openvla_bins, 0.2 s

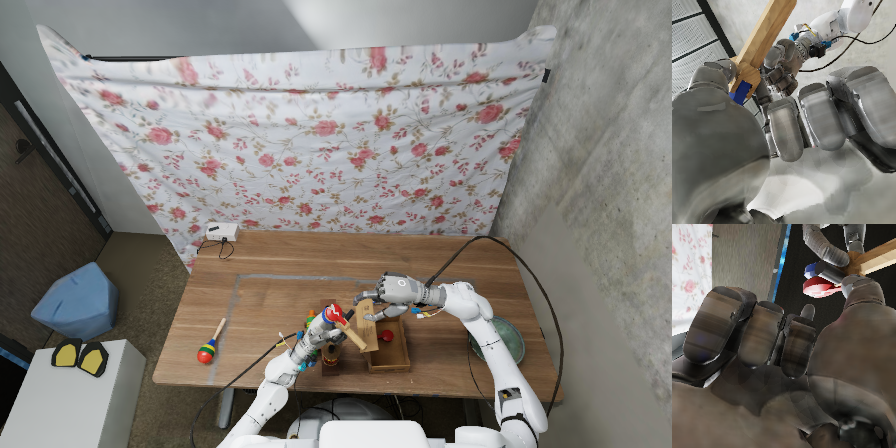R 73 237 988, -77 48 43, 59 79 16, 36, tips -60 -139 235, -57 -186 235, -29 -144 135, -8 -146 131, 11 -151 124. L 18 288 1002, 65 -6 -76, 61 -56 56, 20, tips -66 151 222, -66 180 222, -32 151 125, -12 153 123, 9 160 116. Camera 1332, 0 -67 -75

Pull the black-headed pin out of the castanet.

128 128 128 128 128 128 95 128 128 128 128 128 128 128 128 128 128 128 128 128 128 128 129 128 126 126 132 126 0 128 128 128 128 128 128 128 128 128 128 128 128 128 128 128
